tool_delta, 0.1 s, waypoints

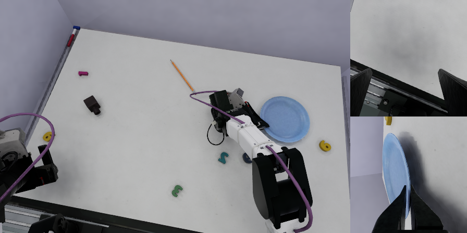R 320 751 262, 85 42 31, -40 91 -14, 5. L -393 660 83, -17 85 50, 96 4 26, 93. Camera 779, 0 93 36, 100 0 0

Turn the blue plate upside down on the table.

R501441472500500500495 L500500500500499501500
